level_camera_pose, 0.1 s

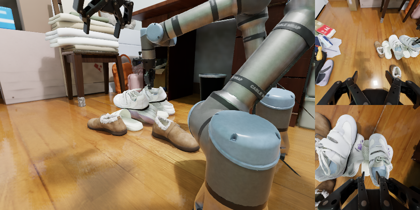R -41 138 955, 5 98 19, 30 -20 93, 40. L -156 -75 473, -35 88 31, 68 1 73, 88. Camera 339, 0 26 97, 100 0 0
R490535489505598519530480593040 L461481368465588531568501573088

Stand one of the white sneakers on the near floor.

R491538489507598519529480593040
